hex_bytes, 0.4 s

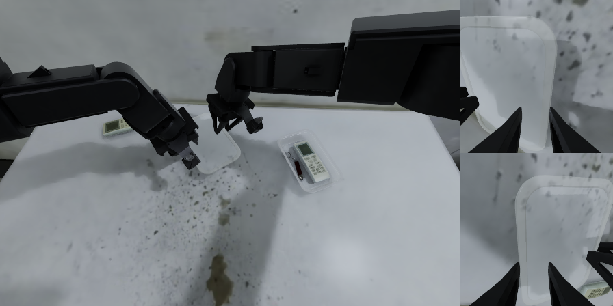R -17 435 330, -26 95 -19, -79 -32 -51, 32. L -99 438 278, 27 95 17, -79 32 -53, 30. Base. Camera 500, 1 86 50, 100 -1 0

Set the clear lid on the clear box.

A0B5E77387FA7AB896B109EB5C68568338128EDB47800800800
